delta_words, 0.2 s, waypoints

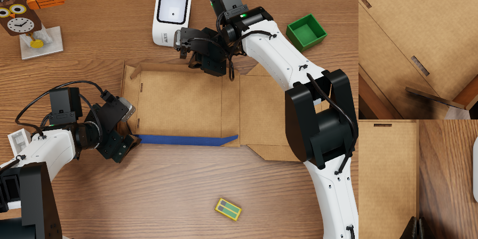R 1 860 436, -58 81 4, 5 -1 100, 3. L -163 879 274, 48 81 34, 71 -14 -69, 84. Camera 905, -4 95 32, 100 4 0

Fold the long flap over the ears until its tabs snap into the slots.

R left 10 down 4 near 10 tipnear 2 tipleft 1 close 3 L open 1
